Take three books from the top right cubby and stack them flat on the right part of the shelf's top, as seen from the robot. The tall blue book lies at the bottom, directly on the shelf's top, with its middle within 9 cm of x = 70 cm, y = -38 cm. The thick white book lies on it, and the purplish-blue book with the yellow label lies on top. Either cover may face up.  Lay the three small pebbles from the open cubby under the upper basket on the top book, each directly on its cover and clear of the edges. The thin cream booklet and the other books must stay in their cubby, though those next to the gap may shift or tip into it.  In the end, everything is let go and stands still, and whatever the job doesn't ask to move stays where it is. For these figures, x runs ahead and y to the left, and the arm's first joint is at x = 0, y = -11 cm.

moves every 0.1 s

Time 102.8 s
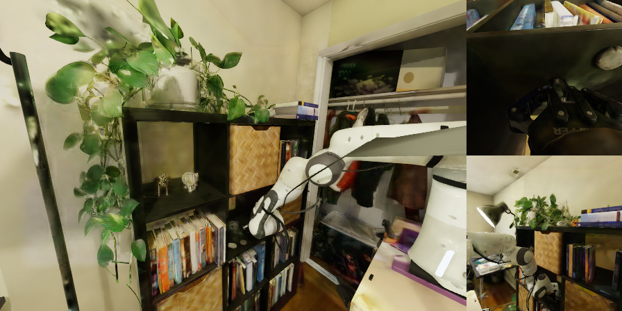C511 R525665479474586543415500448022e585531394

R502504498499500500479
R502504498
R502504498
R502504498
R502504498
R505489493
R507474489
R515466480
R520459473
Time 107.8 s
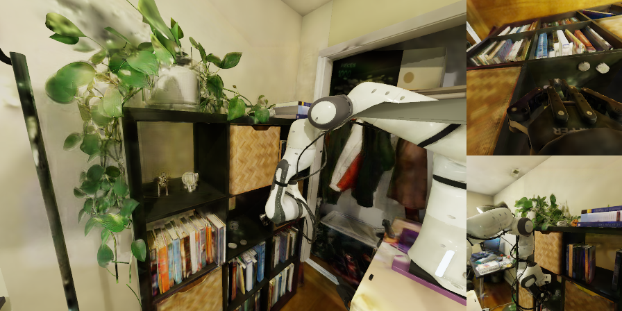C511 R550633457484590541410503457022e585484395

R528433483490500500490
R527428484489499500490
R530420486488498500490
R524435486490497500490
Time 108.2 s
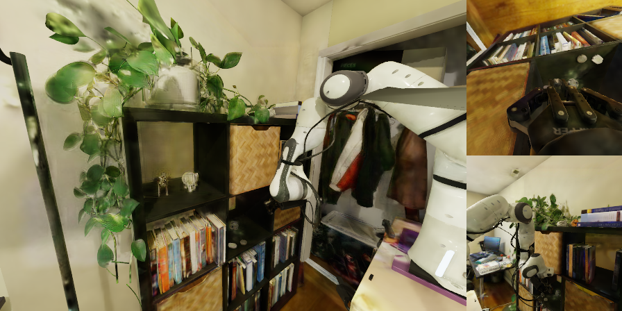C511 R556615458484593535408499460022e593466394

R527431488491496500490
R531431490492496500490
R535426493493495501490
R539421497493495502490
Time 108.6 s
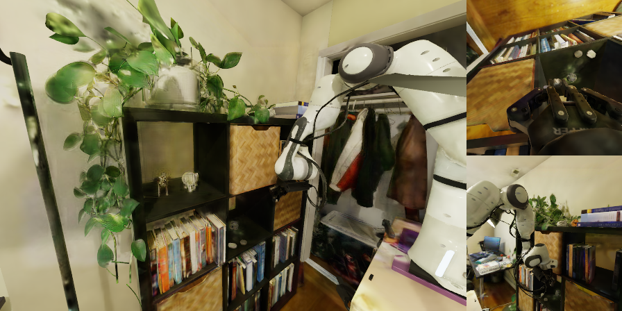C511 R562598459483594529408495461022e605449388

R541418500494494502490
R533438496495494501490
R533438496496494501490
R533438497496494501490
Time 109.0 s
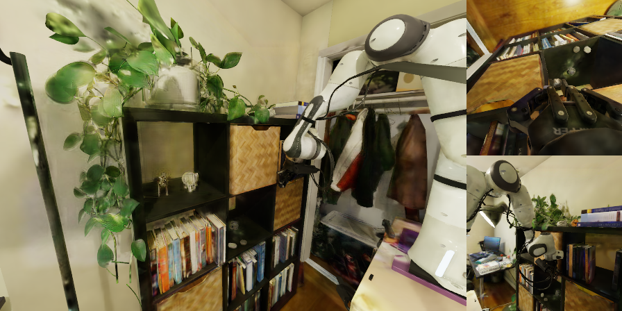C511 R570579463480595525409491461022e619436380

R537431501496495502490
R541424505496495502490
R542420506496495502490
R541419506496494502490
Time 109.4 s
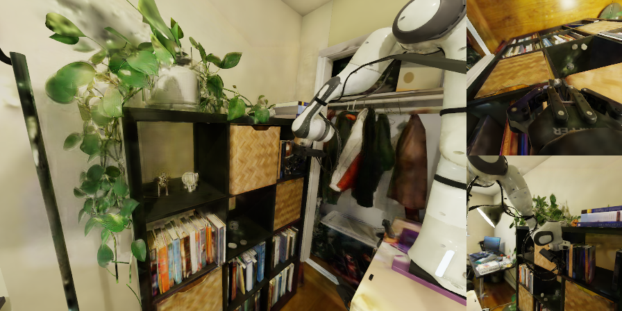C511 R580559468477595521409487461022e630429370

R537419508497495503490
R534420511497495503490
R531421513500497501490
R529422515503499499490
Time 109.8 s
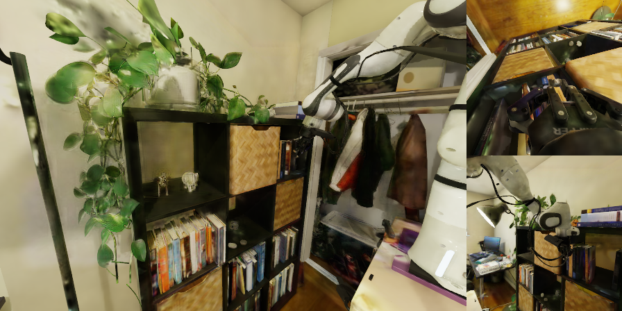C511 R590536473474595519410483460022e640425359

R527423517505501498490
R525423517505503498490
R524422518505504497490
R523422519505504497490
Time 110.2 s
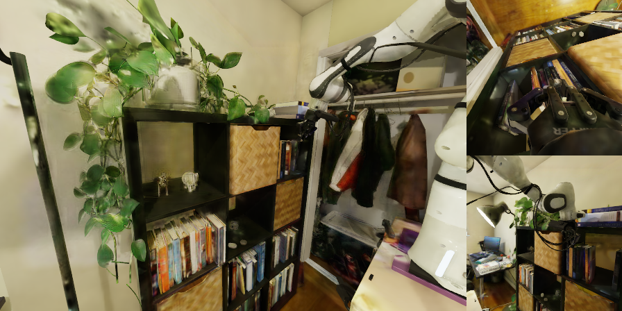C511 R596514480475594525408486463022e644424352

R523422520505504497490
R523422521505505497490
R524423522506505497490
R524423523506505497490
